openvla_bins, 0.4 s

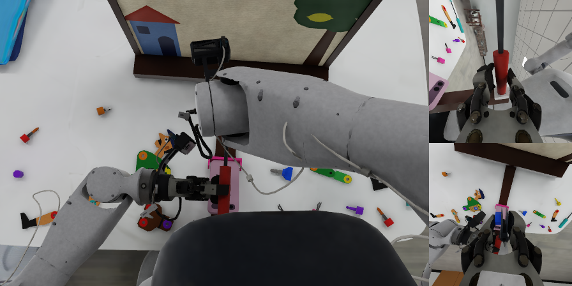R 15 -73 793, -5 -10 99, 99 -14 4, 26. L 21 97 817, 99 2 -14, -13 -17 -98, 25. Camera 1072, 0 -17 -99

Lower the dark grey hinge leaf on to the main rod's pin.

128 130 138 128 128 128 0 128 128 128 128 128 128 0
